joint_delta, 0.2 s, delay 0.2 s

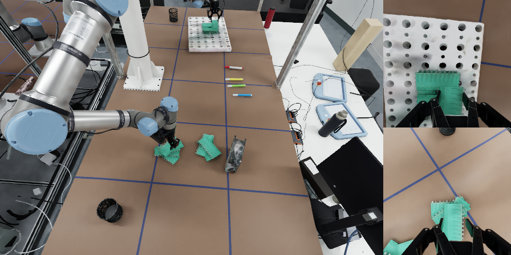R joints 39 -116 114 -60 119 179, 259 -610 70, -11 -10 -99, -83 56 3, 65. L joints -71 -89 -85 -124 -135 -132, 511 690 107, 8 -10 -99, 99 11 7, 60. Camera 419 -1140 1004, -3 57 -82, 100 7 1

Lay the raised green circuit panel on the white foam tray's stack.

R484499476526492513501 L496499528477497505466
